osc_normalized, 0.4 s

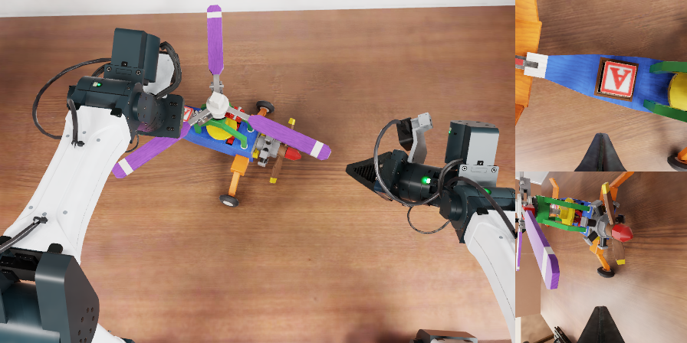R 301 -140 173, 42 76 -49, 0 -54 -84, 0. L 408 176 170, 39 -6 -92, -17 -98 0, 0. Camera 24 20 904, 36 0 -93, -3 -100 -1

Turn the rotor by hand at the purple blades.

[0.000, 0.000, 0.000, 0.000, 0.000, 0.000, 1.00, -0.251, -0.098, 0.007, 0.001, -0.003, -0.109, 1.00]
